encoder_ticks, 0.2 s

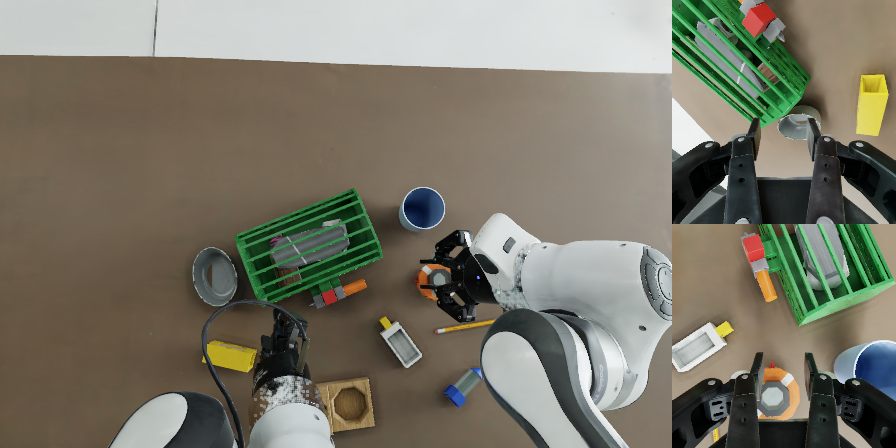R joints 12 -8 5 -134 34 133 -96, 481 -169 158, 5 44 -90, 100 3 7, 37. L joints -38 -13 -17 -135 32 128 41, 392 80 179, 46 20 -87, -85 40 -35, 45. Camera 449 0 875, 16 -2 -99, 2 -100 2
2186,1954,2100,522,2439,3565,951,37,1616,1899,1860,509,2415,3502,2513,45

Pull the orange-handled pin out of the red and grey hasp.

2222,1968,2106,486,2538,3632,766,36,1604,1979,1826,563,2508,3482,2562,45
